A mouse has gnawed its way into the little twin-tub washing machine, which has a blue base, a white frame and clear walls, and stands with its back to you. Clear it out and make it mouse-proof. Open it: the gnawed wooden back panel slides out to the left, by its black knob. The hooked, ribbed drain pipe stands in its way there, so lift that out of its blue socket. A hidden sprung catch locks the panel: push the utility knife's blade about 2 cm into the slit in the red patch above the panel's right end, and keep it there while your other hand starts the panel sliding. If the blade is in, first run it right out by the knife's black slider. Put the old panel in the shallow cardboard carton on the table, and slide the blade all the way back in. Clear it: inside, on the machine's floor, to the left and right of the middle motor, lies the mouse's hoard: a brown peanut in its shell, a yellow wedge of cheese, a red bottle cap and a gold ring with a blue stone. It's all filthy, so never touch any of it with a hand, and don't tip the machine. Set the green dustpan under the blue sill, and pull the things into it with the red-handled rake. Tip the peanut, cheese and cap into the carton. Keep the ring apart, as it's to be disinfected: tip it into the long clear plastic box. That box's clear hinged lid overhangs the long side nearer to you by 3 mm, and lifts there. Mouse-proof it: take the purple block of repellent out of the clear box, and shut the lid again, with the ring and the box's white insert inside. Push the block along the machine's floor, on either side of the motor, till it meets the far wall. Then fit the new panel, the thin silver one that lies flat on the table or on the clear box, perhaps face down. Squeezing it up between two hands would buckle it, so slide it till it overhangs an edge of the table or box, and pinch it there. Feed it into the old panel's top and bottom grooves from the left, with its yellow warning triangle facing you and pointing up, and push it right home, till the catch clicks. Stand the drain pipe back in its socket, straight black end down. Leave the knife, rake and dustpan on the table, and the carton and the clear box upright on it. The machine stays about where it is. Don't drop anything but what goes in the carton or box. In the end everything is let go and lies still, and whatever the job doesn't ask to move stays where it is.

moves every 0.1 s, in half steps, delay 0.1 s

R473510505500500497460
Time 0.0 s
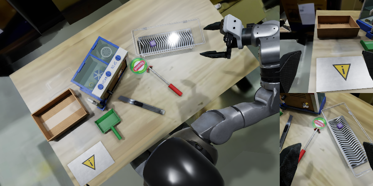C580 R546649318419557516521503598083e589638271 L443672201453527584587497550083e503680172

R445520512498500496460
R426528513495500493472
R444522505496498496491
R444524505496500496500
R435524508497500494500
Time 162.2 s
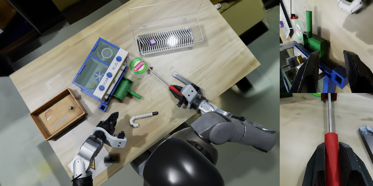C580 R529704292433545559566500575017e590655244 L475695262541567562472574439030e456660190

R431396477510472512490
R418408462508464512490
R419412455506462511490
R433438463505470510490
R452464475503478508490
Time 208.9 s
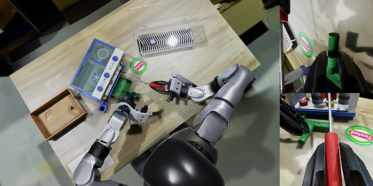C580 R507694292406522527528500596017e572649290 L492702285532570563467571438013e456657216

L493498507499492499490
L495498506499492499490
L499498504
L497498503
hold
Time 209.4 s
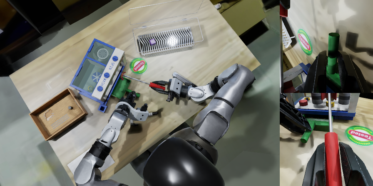C580 R507694292406522527528500596017e572649290 L492702285530571564468571437013e456657216

hold
hold
hold
hold
hold
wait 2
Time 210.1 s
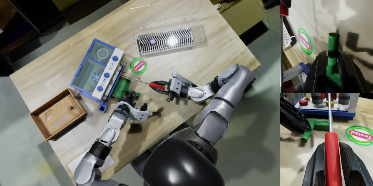C580 R507694292406522527528500596017e572649290 L491702286530571564469571436013e456657216

L499500501500500500520
L499500501500500500520
L500500500500500500515
L507498498
L507498498
L507498498
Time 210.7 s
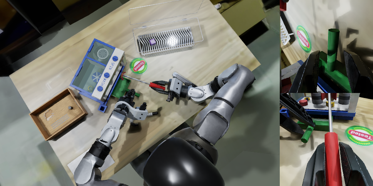C580 R507694292406522527528500596017e572649290 L490702286529571564470570435031e456657216

L507498498
L507498498
L507498498
L499472486
L495446473
L494428465501502496500
R488496478498496493490 L489432462501498490500
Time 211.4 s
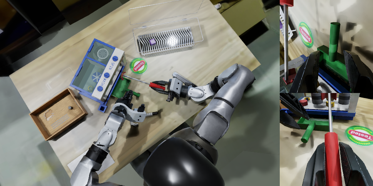C580 R507694292406522527528500596017e572649290 L488697283528571564471570435031e454654213

R476494456497494486490 L478436458501492484500
R469490442495492482490 L477444460501492482500
R469490436495492479490 L477480457501492482500
R471490438496492478490 L474514454499492483500
R472490439498492479490 L470530456501490487500
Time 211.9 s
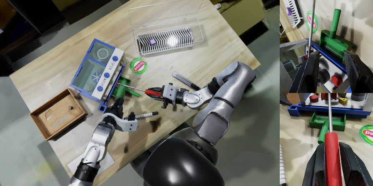C580 R502693284409533524525500597017e571647291 L480688274528569567484572432031e451649201

R483494460498494485490 L480520471502494491500e507512463
R493498478497498492490 L483516477503496494500e507510469
R498498490 L482510478503498497500
R497496494 L478508477503496497500
R497496494 L484510479
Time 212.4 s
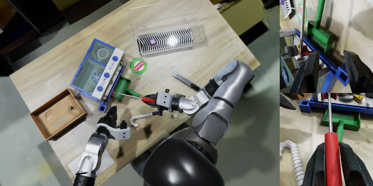C580 R500692278411541521523499597017e570646292 L474692268527567569493573432031e453650192

R497496494 L488510484501498496500
R497496494 L491508486
R497496494 L494508486
R497496494 L497506489500500497500
R497496494 L497508489
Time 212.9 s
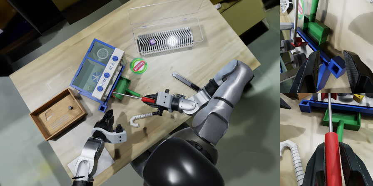C580 R500692278411541521523499597017e570646292 L471694265527566570496573432031e453649189

R497496494 L497508489500498497500
R497496497 L495508487
R497496497 L498506490
R497496497 L502506491
R497496497 L504506493
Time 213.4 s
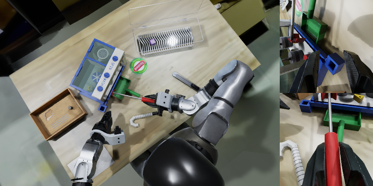C580 R500692277411541521523499597017e570646292 L469694264526566571498573432031e454649188

R497496497 L504504493
R497496497 L503504494
L504504493
L505504494
L504504496
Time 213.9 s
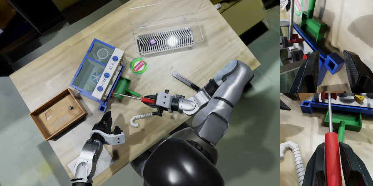C580 R499692277411541521522499597017e570646292 L469695263526566571498573432031e454649187

L504504496
L505504494
L504504496
L505504494
L505504494
L504504496
L505504494
L505504494
L505504494
L505504494
L505504494
L505504494
L505504494
L504504496
L504504496
L503502497
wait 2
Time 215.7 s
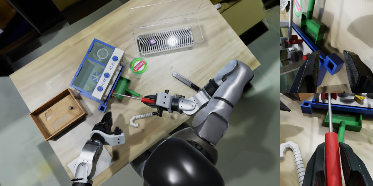C580 R499692277411541521522500597017e570646292 L469695263527566570498573432031e454649187

R496500502
R493500505
R489500506
R492500506
R492502506
R490500507
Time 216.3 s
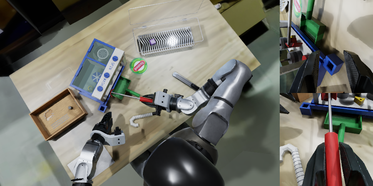C580 R498691278411541521523500597017e569647292 L470695263527566570498573432031e454649187

R488500508
R492502506
R492502506
R492502509
R488500510
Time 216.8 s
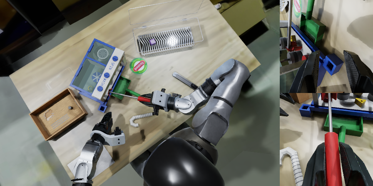C580 R496691278411541520523500597017e568647293 L470695263527566570498573432031e454649187

R492502509
R492502509
R491500510
R488500510
R489500509
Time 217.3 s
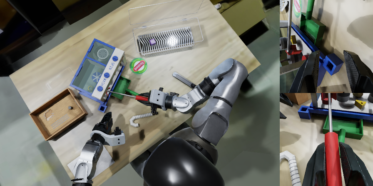C580 R494691279411541520522500597017e567648293 L470695263527566570498573432031e454649187

R489500509
R491500510501502501490
R488500510
R491500510
R489498512
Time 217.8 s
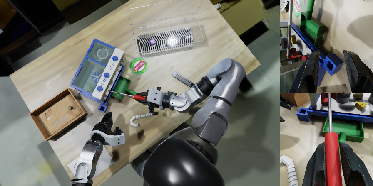C580 R492691280411541521523501597017e565649294 L470695263527566570498573432031e454649187

R489500512
R486498512
R489500509
R489498509
R488498508
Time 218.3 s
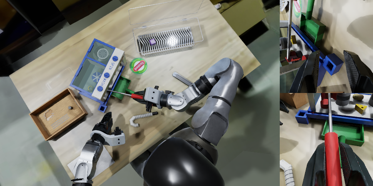C580 R489691281411541520523501597017e564650294 L470695263527566570498573432031e454649187

R486498509
R489498509
R490500507
R487498505
R486498503503500500490
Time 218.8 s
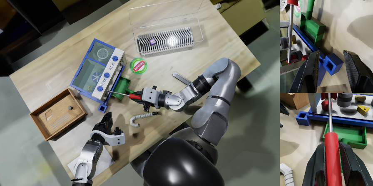C580 R487691281411541520522501597017e563651295 L470695263527566570498573432031e454649187

R489498506
R489498506
R486498506
R485498508
R485498511
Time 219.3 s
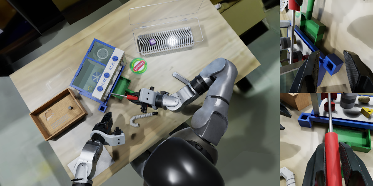C580 R485692280411541519521501598017e561652295 L470695263527566570498573432031e454649187

R485500511
R485498511501504501490
R485498511
R485498513501506501490
R485498513503506500490
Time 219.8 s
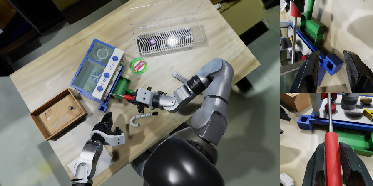C580 R483692280411542520522502597017e559653296 L470695263527566570498573432031e454649187

R489498512e485498505
R492496512
R498500509
R499502507
R498498509
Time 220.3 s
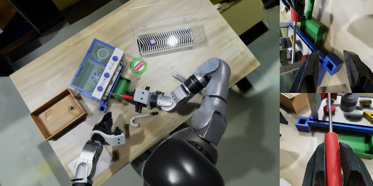C580 R481692281412542521524501597017e557654296 L470695263527566570498573432031e454649187

R498498509
R498496509
R498496509
R496496507
R496496507
R496496507
R497496506
R497496506
R497498506
R497498506
R497498506
R499496504
R497496506
R499498504
R499498504
R497496506
R499498504
R499498504
R497498506
R499498504
R497502506
R496506507
R496510507
R497508506
R499508504
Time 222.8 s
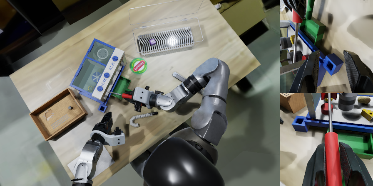C580 R481693282412542522525501597017e556654296 L470695263527566570498573432031e454649187

R497508503
R497510503
R497508503
R503506503
R507504501503498503490
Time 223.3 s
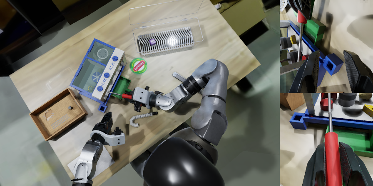C580 R481696282412543522526501597017e556656296 L470695263527566570498573432031e454649187

R508504500
R509502502
R511500502503498503490
R511500502
R510500501
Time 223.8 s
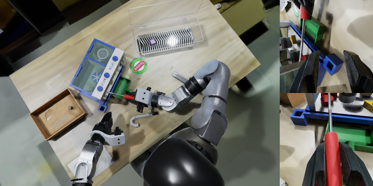C580 R483697281412542522525502597017e558656295 L470695263527566570498573432031e454649187

R510498501
R511498502
R514498502
R511498500
R511498500
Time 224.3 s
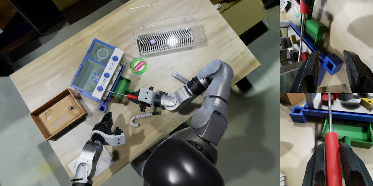C580 R485697282412542522525501597017e559655295 L470695263527566570498573432031e454649187

R513498498
R514500499
R511500500
R511500500503500500490
R513498501
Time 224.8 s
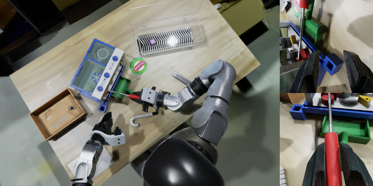C580 R487697282412541522525501597017e561654294 L470695263527566570498573432031e454649187

R516500501501502499490
R513500501
R513500501
R516500501
R517500499501502501490
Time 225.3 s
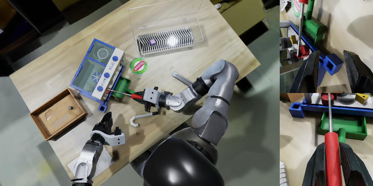C580 R490697282412542523526501597017e563653294 L470695263527566570498573432031e454649187

R513500498
R511500500
R513500501
R516500501
R514500499501500499490
